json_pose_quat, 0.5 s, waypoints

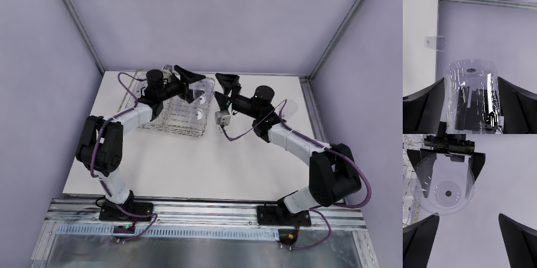R 393 -31 301, 43 90 0, 1 -1 100, 89. L 439 27 260, 60 -79 -11, 12 -4 99, 70. Camera -150 14 889, 50 1 -87, 3 -100 1
{"right": {"position": [0.393, -0.031, 0.301], "rotation": [0.152, 0.163, 0.687, 0.692], "gripper": 0.089}, "left": {"position": [0.439, 0.027, 0.260], "rotation": [0.640, 0.697, 0.261, 0.188], "gripper": 0.070}}

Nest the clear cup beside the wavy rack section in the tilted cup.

{"right": {"position": [0.390, -0.022, 0.303], "rotation": [0.138, 0.147, 0.697, 0.688], "gripper": 0.090}, "left": {"position": [0.442, 0.033, 0.300], "rotation": [0.663, 0.668, 0.245, 0.232], "gripper": 0.050}}
